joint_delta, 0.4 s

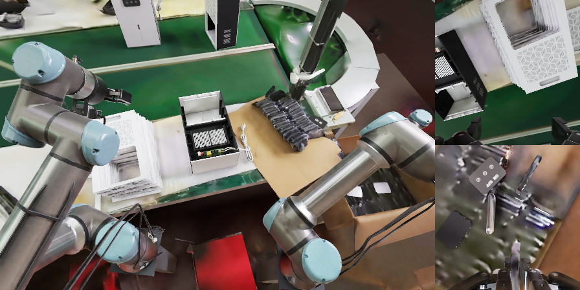R joints 40 -31 70 -128 -90 -4, 593 -807 -124, 0 0 -100, 72 69 0, 16. L joints 72 -126 113 -104 -82 -15, 376 360 412, 47 -1 -89, 2 100 0, 88. Camera -91 6 1000, 50 3 -87, 9 -100 1

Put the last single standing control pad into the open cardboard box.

R460606442452499449484
